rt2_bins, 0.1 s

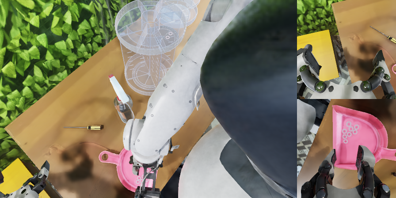R 207 103 62, -11 17 -98, 82 58 1, 46. L 456 352 143, 77 -21 -60, -25 -97 1, 121. Camera 163 141 719, 28 -33 -90, -76 -65 0

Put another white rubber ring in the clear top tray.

0 127 128 127 128 129 128 158 128 128 128 128 128 128 0
